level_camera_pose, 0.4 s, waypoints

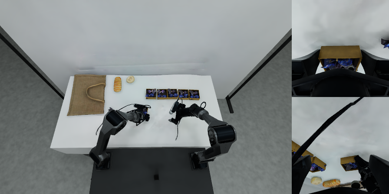R 194 1005 410, -43 87 25, -49 0 -87, 99. L -40 1119 446, 8 91 42, -98 -1 21, 85. Camera 1141, 0 88 48, 100 0 0
R548751353457587525451500413099 L490780361508591542402499521085

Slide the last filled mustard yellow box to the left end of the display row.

R548751353456587525451500413099 L485780374506591542401499515083
